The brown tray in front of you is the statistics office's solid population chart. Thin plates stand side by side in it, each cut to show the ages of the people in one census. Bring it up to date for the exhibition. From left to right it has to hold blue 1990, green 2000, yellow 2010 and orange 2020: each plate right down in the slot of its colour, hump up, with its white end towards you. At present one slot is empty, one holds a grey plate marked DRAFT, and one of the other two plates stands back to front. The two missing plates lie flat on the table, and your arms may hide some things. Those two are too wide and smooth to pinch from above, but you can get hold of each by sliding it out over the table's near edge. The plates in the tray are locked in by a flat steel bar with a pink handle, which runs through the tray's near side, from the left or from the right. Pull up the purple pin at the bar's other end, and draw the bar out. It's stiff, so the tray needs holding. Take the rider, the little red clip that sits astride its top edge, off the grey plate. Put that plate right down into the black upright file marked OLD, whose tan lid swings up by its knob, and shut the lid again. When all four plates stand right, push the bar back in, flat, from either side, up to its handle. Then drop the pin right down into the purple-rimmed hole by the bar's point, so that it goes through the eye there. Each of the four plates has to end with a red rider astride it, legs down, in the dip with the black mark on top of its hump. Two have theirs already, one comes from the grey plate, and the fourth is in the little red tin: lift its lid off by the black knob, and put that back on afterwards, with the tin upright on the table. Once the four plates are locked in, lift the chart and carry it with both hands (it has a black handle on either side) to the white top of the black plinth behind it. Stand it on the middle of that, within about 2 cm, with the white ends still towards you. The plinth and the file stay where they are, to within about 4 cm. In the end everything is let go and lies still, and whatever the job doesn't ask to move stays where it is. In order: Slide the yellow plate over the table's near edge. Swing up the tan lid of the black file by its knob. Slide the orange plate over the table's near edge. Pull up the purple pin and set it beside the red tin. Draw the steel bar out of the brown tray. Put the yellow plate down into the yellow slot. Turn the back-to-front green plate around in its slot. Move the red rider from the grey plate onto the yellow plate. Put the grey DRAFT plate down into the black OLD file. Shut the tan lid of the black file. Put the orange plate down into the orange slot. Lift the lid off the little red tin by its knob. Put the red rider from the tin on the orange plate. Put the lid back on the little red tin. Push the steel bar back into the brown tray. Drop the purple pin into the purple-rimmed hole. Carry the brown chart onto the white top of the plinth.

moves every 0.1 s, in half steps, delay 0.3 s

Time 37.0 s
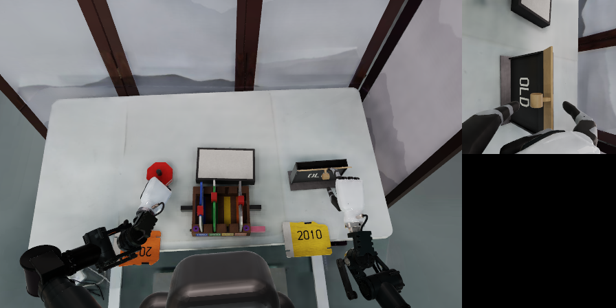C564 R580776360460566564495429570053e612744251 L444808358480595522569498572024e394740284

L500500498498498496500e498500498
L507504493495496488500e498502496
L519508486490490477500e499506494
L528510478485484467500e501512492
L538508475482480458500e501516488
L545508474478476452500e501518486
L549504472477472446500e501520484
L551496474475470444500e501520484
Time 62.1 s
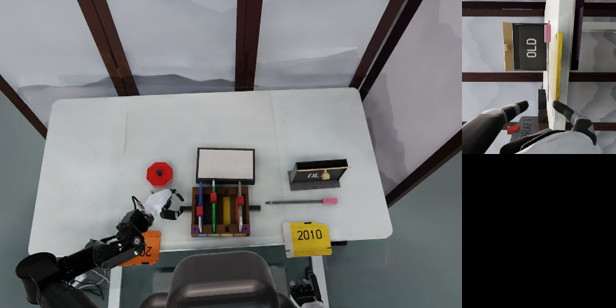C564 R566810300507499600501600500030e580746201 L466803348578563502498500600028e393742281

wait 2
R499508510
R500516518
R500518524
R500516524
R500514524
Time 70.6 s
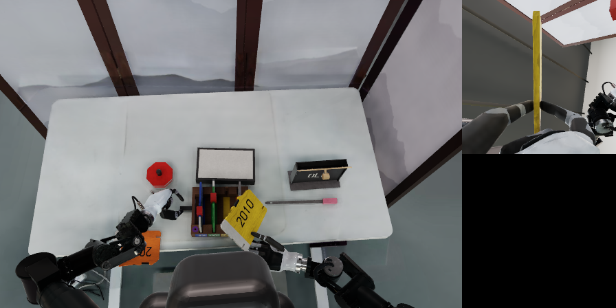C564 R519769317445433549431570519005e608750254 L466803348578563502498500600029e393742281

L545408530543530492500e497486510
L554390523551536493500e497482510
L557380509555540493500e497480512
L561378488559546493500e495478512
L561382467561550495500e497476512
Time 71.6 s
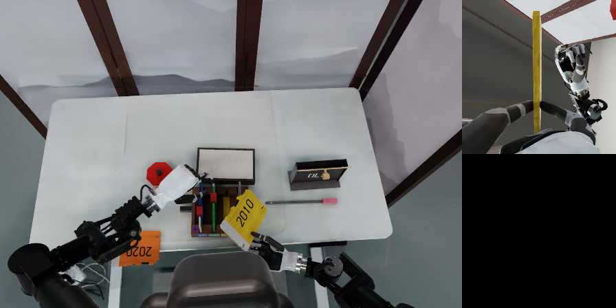C564 R519769317445433549431570519005e608750254 L491757345584554495549430552029e391734285

L508482430539540512500e497482506
L501492442531532509500e498484504
L498498456523524508500e498488502
L498500474514514505500e500494502
L499498492504506502500e500498502
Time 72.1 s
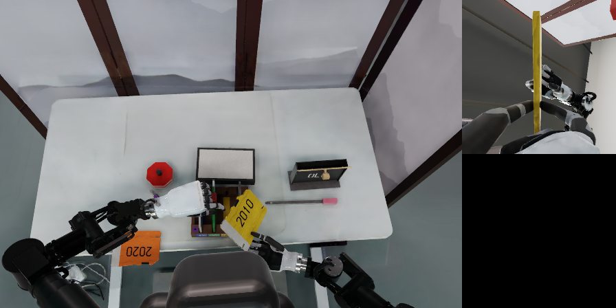C564 R519769317445433549431570519005e608750254 L497748325574565484565424496029e391729286

hold
hold
hold
hold
L508506499
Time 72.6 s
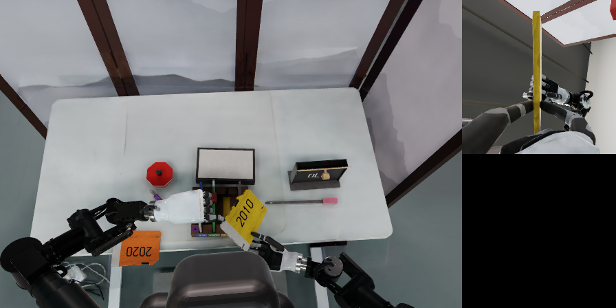C564 R519769317445433549431570519005e608750254 L496747320571569483567427484029e391728287

L514514497
L519518494
Re510482521 L519518494
Re512480527 L519518494
R505494507 L519518494
L511510495500500500481
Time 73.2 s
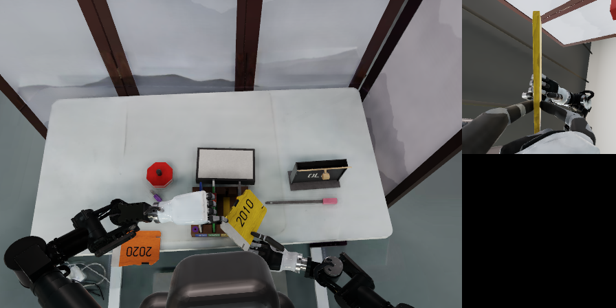C564 R518769317445433550431570518005e608750255 L499750320571569483567427484029e392730288

R500504496 L504504496500500498481e502514496
L502502498500500498490e500512496
L502504496
hold
hold
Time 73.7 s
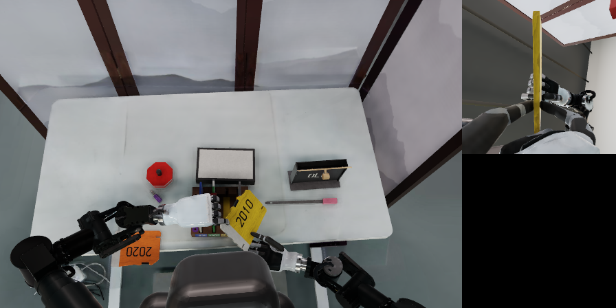C564 R518769317445433549431570519005e609748257 L501752319571568484566427483014e393732288

L500502498500500500488
L500502498500500500488
hold
hold
hold
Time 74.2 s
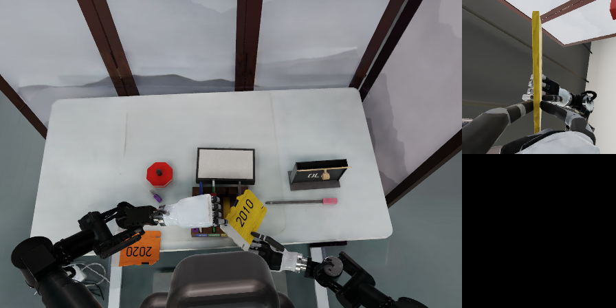C564 R519769317445433549431570519005e610748258 L502752319571568483566427484005e394733288

hold
hold
R500500500500500500528
R500500500500500500528
R500500500500500500517
R498502498500500498505
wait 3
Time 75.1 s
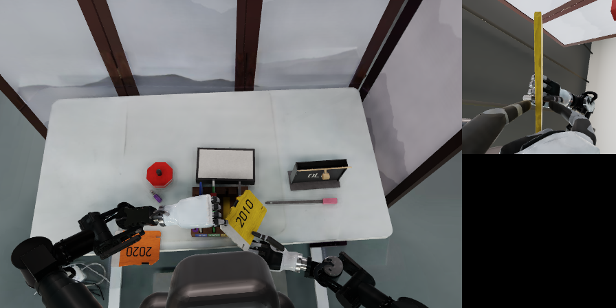C564 R519769317445433549431570519022e610747258 L501753319571568483566427484005e394733288

R505506494
R509512491
R511516489e505488509
R511516489e507486515
R512508499
R510508499
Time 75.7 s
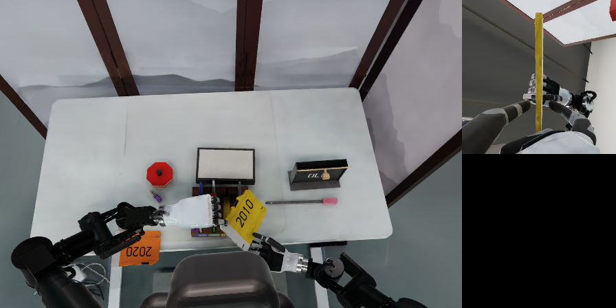C564 R519770316445433549431570519023e610747257 L501753319571568483566427484005e394733288

R508508497
R507510493
R507510493e505490514
R505510492e504488518
R508502505 Le500510496
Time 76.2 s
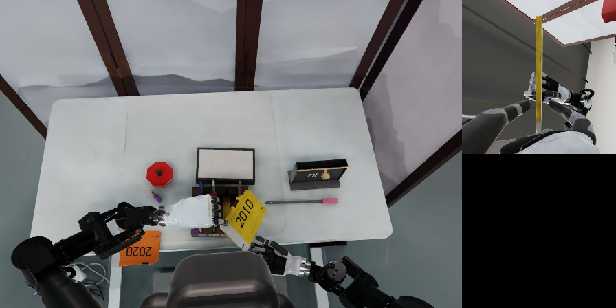C564 R522772315445433549432570519023e611745259 L501753319571568483566427484005e394733288

R506504501 Le500512496
R506506499
R504506496
R505508494e503492514
R505508492e502490518
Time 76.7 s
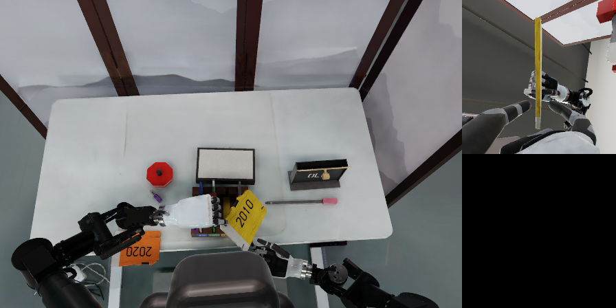C564 R523774313445433549432570519023e612744260 L501752319571568483566427484005e394734288

R508500505
R506502503
R504506498
R505506494
R502504496
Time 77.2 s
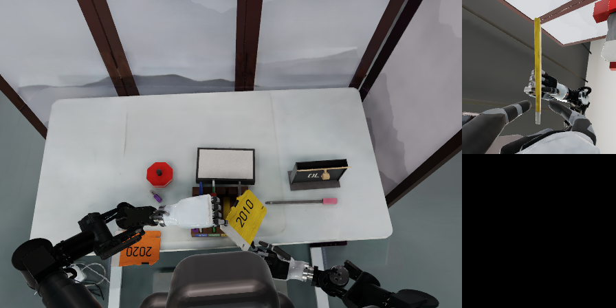C564 R524775312445433549432570519023e612742262 L502752319571568483566427484005e394734287

R500502496e499496512
R500502498e499496512
R499496506
R500498504
hold
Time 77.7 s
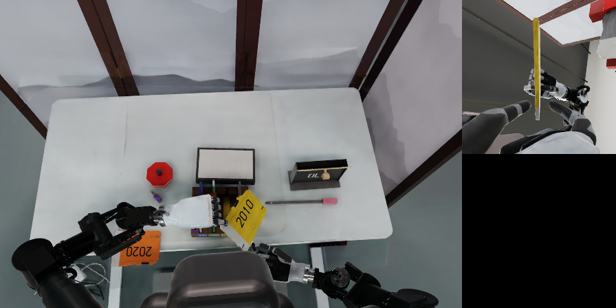C564 R525777311444433550432571518023e612742263 L502752319571568483566427484005e394734287

hold
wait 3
L501498508505494512500
L501496516512488525500
L500490518515488530500
L500490518515486530500
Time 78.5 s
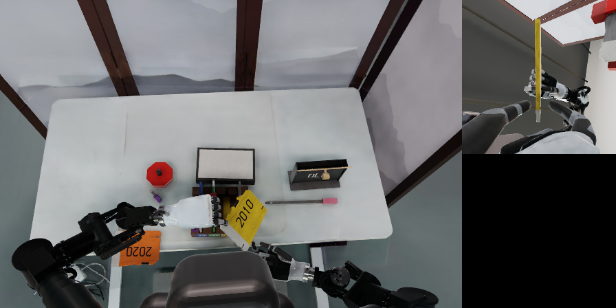C564 R525776312444433549432571519023e612742263 L502753319570570484568428484005e393733288

L500490518517486530500
L501490516517488530500
L502490518515488530500
L505490516515486530500
L507490515515486530500
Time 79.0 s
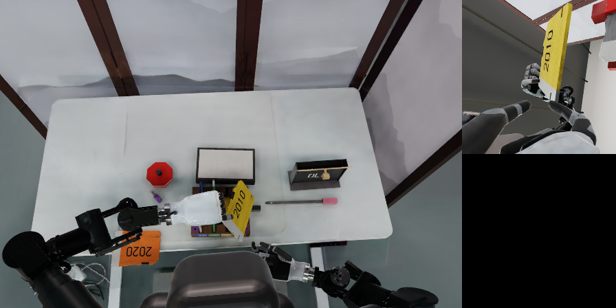C564 R525776312444433549432571519023e612742263 L502752324550587501586451487005e393725291

L507490513515488530500
L507494515516490528500
L507500515516490528500
L509522513515488530500
L511540513515488530500
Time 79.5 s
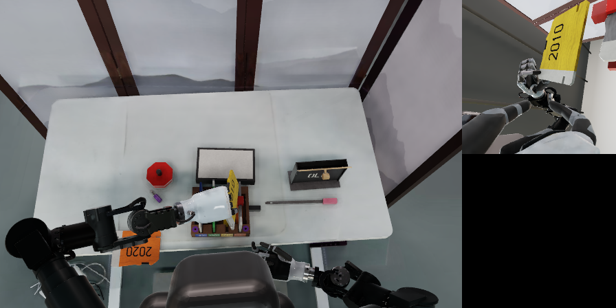C564 R525776312444433549432571519023e612742263 L502752329523596517597477495005e398717297

L510556503509496517500
L508564499503500506500
L502566498
L502542496
L500534498
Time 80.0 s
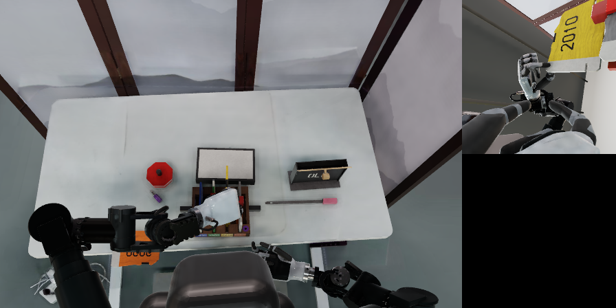C564 R525776312444433549432571519023e612742263 L503761333501596529600498503005e408716304

L500534502
L500534500
L500526498
L500522498
L500520500
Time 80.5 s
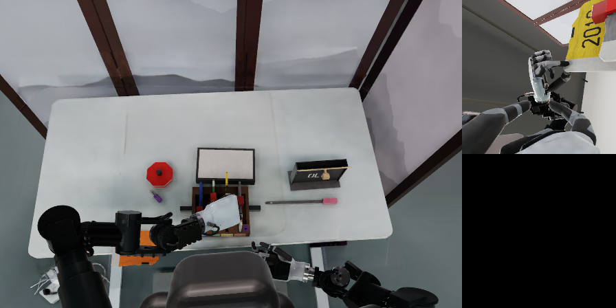C564 R525776312444433549432571519023e612742263 L503772333500596529600499503005e409722304

L500516500e506494505
L500516500e507490507
L502510502
L500510502
L500506500
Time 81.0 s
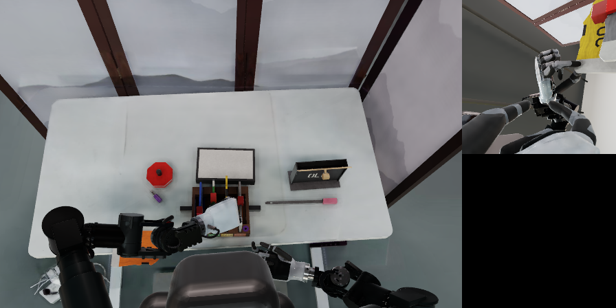C564 R525776312444433549432571519023e612742263 L503777333500596528600499503005e409724304

hold
hold
hold
L500506500
L502512500500498500500
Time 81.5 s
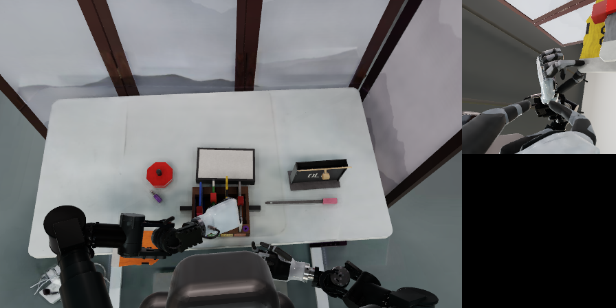C564 R525776312444433549432571519023e612742263 L503779333500596529600499503005e410724305

L502512500
L502514498
L500514500
L500512498e506490505
L500512500e507488507
L502510502
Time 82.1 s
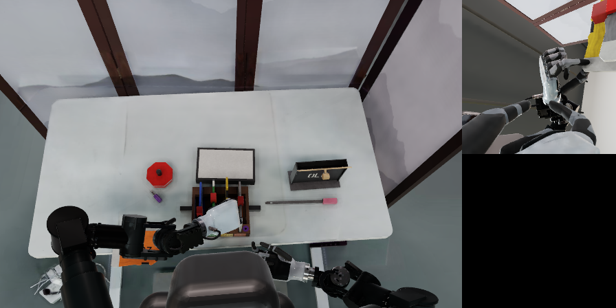C564 R525776312444433549432571519023e612742263 L503781333500596529600499504005e411725305

L500510502
L500512500
L500514500
L500512500
L500512500e508492505
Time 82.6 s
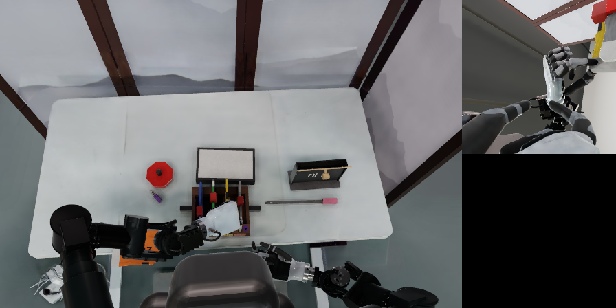C564 R525776312444433549432571519023e612742263 L503784333500596529600499504005e412724305

L500514500e508492505
L500510500
L500512500
L500514500
L500512498
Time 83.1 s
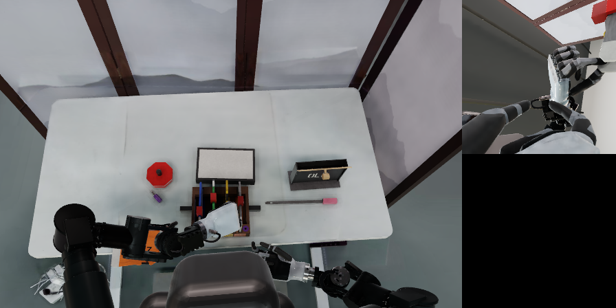C564 R525776312444433549432571519023e612742263 L503788333500596529600499504005e413725306

L500510498
L500510500
L500510500e508494505
L500510500e508492505
L500508500
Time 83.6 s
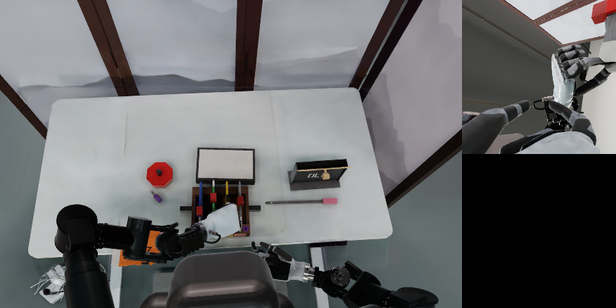C564 R525776312444433549432571519023e612742263 L503790333500596529600499504005e413726306

L500500500
L500500500
hold
hold
hold
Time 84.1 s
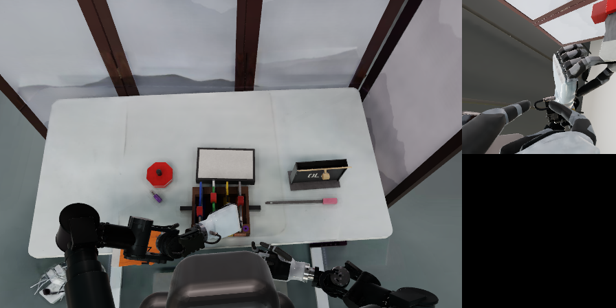C564 R525776312444433549432571519023e612742263 L504791333500596529600498504005e414725306

L500502500500500500517
L500502500500500498517
L500500500500500500509
hold
hold
hold
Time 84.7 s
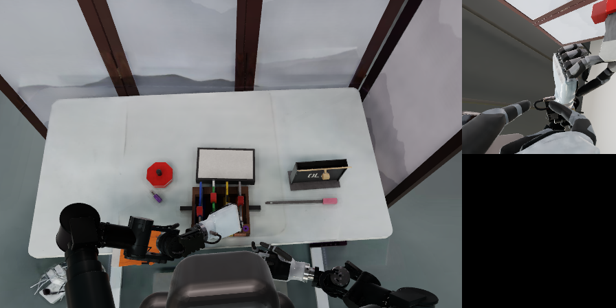C564 R525776312444433549432571519023e612742263 L504791333500596529600499504011e415725307

L501470490
L500442482
L499456492
L498484502
hold
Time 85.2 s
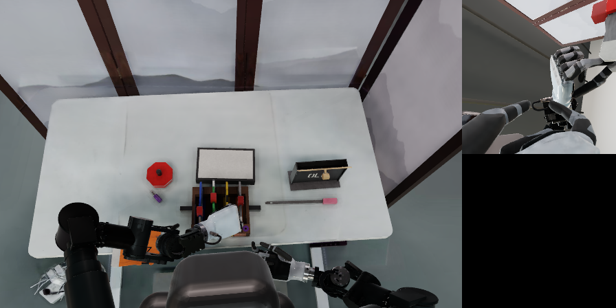C564 R525776312444433549432571519023e612742263 L504788331500596528600499504011e414724307

hold
L500498502498498496500e496502498
L504494504491492489500e492508495
L507490511482482480500e489518491
L510484519473472469500e483526486
L509478529466464459500e480532482
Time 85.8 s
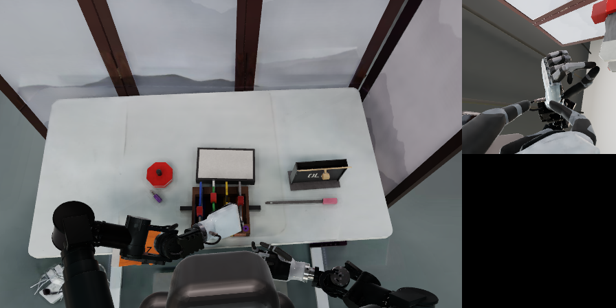C564 R525776312444433549432571519023e612742263 L504784331502596528600497505011e413722306

L502470542462458452500e474536476
L491466555459450446500e472538471
L476464570457444442500e471540467
L456464582455438440500e471542463
L434470590455434440500e469540461
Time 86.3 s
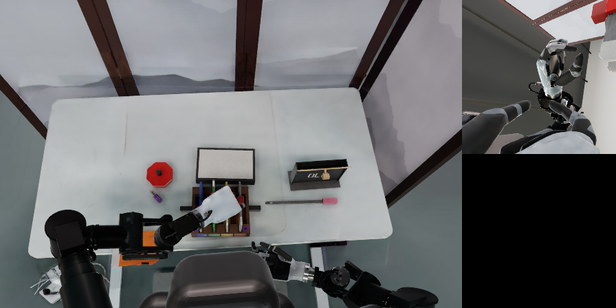C564 R525776312444433549432571519023e612742263 L507776338532595505587469538011e408729302

L413480593457432440500e472536457
L395490591461432442500e472534457
L384500582465436447500e474530457
L379510569468440453500e478526460
L384518556471446461500e481520464
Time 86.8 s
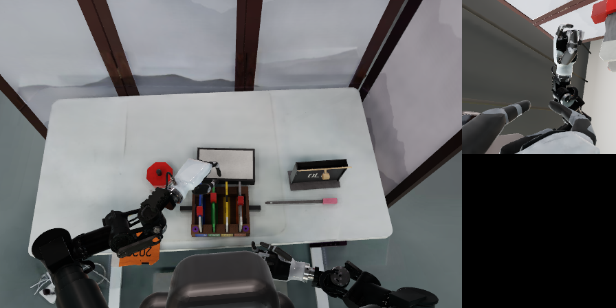C564 R525776312444433549432571519023e612742263 L493765360577564505528459587011e402738294

L398520539477454468500e485516470
L421518525482466476500e488512477
L451516514489480487500e493508485
L477508506496490496500e497504494
L492504501
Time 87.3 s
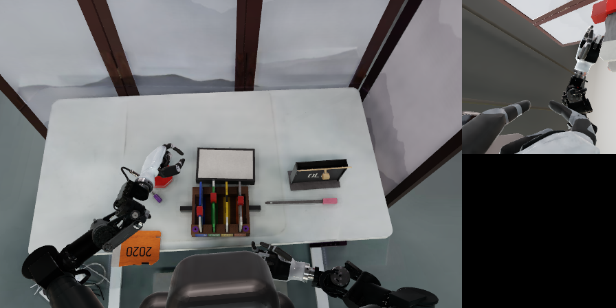C564 R525776312444433549432571519023e612742263 L467766375588536532472482594011e397743285

hold
hold
hold
R493484507505494490496
R484466517510486479500
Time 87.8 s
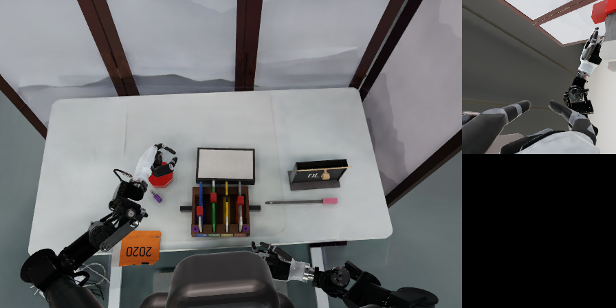C564 R525776312444433549432571519023e612741264 L462767376587534537465487593011e396744284

R486452525516484473500
R486452525516484473500
R486454523514484473500
R484454521516484473500
R484452523516484473500
R484452523514484473500e499446536
